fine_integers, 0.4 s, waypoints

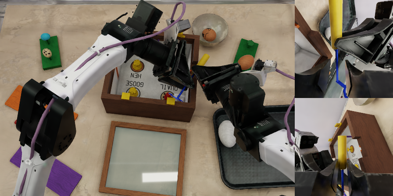R 372 -139 171, 91 22 -36, -26 -36 -89, 18. L 340 -103 169, -20 -85 -48, -28 -42 86, 31. Camera 0 2 855, 40 0 -92, -1 -100 0
37207,-13856,17130,-18166,10431,-10515,1788,34004,-10278,16941,20312,-4181,-396,3084

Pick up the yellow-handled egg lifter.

37230,-13849,17148,-18182,10415,-10507,0,34070,-10320,17093,20291,-4204,-346,3002
